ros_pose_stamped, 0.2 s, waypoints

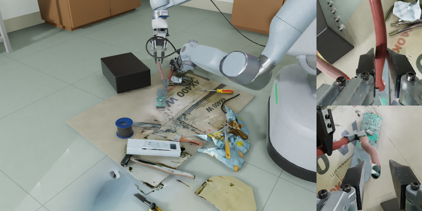R 589 -171 198, -12 43 -89, 87 48 12, 28. L 516 -177 155, 45 -65 -62, -89 -24 -39, 13. Camera 197 1084 791, 25 -80 -55, -95 -30 0
right_pose: {position: {x: 0.5888, y: -0.1712, z: 0.1981}, orientation: {x: -0.484, y: -0.844, z: -0.164, w: 0.163}}
right_gripper: {position: 0.0278}
left_pose: {position: {x: 0.5165, y: -0.1775, z: 0.1552}, orientation: {x: 0.661, y: -0.610, z: 0.427, w: 0.096}}
left_gripper: {position: 0.0133}

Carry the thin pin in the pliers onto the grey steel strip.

right_pose: {position: {x: 0.5876, y: -0.1708, z: 0.1947}, orientation: {x: -0.485, y: -0.843, z: -0.164, w: 0.164}}
right_gripper: {position: 0.0000}
left_pose: {position: {x: 0.5164, y: -0.1774, z: 0.1550}, orientation: {x: 0.661, y: -0.610, z: 0.427, w: 0.095}}
left_gripper: {position: 0.0000}
